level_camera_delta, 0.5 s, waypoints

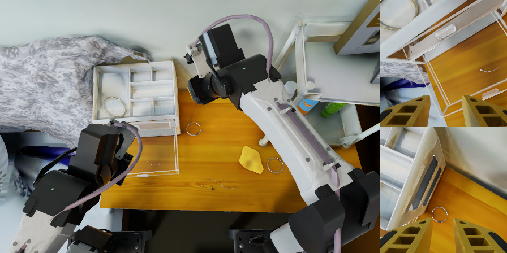R 27 572 323, -30 87 39, 87 9 48, 21. L -185 612 161, -1 85 52, 89 25 -38, 31. Camera 776, 0 94 35, 100 0 0

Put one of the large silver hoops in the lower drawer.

R507567486515454513501 L468455599484544514495
